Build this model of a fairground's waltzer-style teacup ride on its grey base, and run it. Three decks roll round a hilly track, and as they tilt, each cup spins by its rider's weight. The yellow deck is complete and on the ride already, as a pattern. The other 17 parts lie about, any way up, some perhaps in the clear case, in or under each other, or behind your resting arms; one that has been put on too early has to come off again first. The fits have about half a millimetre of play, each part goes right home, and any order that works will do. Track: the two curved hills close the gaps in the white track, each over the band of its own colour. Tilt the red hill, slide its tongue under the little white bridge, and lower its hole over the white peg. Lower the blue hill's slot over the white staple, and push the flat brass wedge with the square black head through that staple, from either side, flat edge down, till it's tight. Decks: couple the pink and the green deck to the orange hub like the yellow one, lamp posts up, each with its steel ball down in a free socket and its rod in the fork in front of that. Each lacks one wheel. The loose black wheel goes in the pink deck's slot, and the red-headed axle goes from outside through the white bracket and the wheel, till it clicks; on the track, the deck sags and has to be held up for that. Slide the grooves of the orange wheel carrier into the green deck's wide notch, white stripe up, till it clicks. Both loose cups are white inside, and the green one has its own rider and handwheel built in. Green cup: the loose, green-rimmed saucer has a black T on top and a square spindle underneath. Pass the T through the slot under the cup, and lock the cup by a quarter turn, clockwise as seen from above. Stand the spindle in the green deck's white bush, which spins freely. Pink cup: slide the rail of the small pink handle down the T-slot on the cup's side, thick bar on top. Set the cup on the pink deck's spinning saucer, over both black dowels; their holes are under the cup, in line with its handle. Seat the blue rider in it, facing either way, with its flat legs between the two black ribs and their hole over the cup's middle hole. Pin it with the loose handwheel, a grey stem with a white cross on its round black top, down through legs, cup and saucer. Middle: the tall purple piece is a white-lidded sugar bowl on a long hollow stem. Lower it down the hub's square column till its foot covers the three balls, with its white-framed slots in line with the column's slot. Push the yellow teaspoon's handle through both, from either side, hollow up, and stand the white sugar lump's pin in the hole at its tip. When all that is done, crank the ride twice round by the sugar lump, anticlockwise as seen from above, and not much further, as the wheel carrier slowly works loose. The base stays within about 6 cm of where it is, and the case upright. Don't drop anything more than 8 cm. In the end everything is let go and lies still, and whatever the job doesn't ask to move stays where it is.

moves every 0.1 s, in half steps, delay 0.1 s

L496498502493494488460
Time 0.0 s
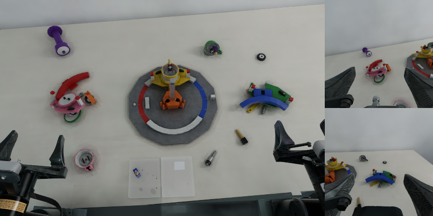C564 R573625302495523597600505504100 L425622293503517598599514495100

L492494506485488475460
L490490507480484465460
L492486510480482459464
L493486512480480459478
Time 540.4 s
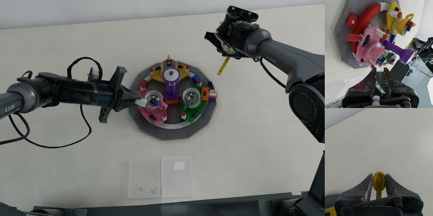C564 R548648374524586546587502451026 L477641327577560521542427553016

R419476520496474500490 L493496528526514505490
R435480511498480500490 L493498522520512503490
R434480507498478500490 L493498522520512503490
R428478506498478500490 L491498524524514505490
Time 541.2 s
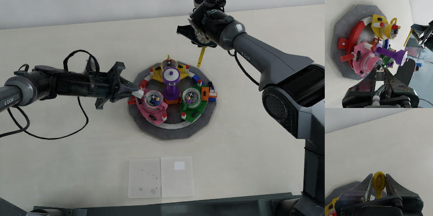C564 R526642379513586549596501473026 L475639334577558526552419529016

R412476498498470502490 L491498528526514505490
R430480495498478502490 L493500520520510505490
R428480490498476502490 L491498522522512505490
R424478488498474502490 L491496526524512505490
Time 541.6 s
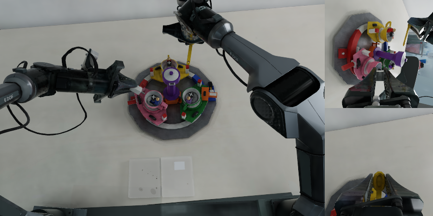C564 R515640380506587550599501486026 L474638336577558528556418516016

R417476488498470502490 L489496529528514507490
R413476482500468502490 L486494531532518510490
R417478478500470502490 L484494535538520510490
R441492477500478502490 L482494539541522512490
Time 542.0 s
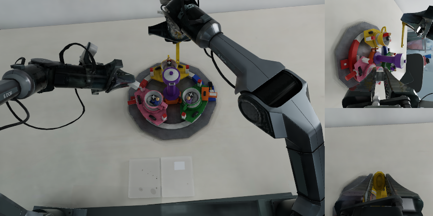C564 R503637379498587550600501501026 L472637341577557530560420499016

R463504476498486502490 L482496539543522514490
R479506483498494502490 L480498539541522514490
R484498491 L480500539541520514490
R486488495502496504490 L487502527530514509490
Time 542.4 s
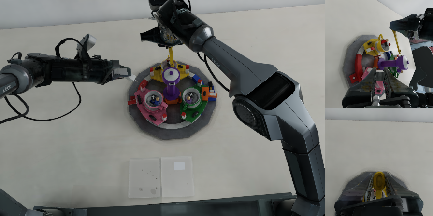C564 R499639376496588548600500508026 L469637346576555534564428474016

R486488495502496504490 L489508523526512507490
R486488495502496504490 L489510525524510507490
R486488497502496504490 L487510527524510507490
R488490497 L489508523520508505490
